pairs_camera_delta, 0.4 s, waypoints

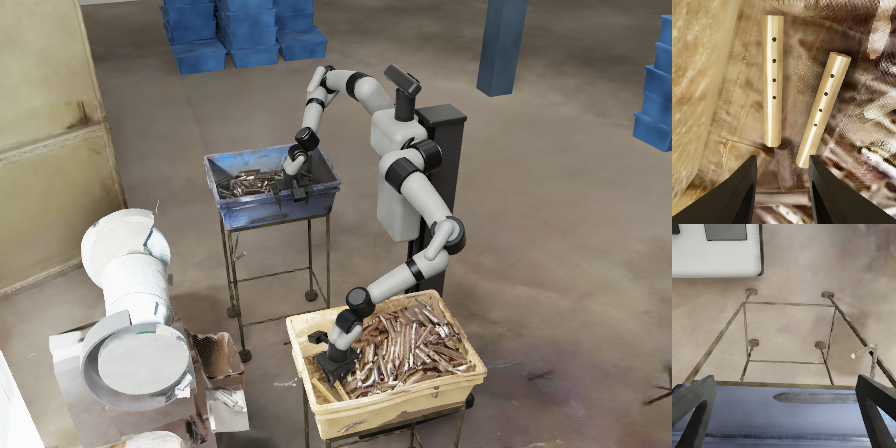R -149 -68 2055, 1 82 57, -94 20 -27, 89. L -1 423 1608, -7 86 50, 78 -27 57, 33. Camera 1972, 0 -83 -56

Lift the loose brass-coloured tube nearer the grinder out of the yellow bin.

R: grip=-1 | L: position x=-12 y=+49 z=+16 rotation rx=+0.1 ry=+1.2 rz=+1.3 grip=-1
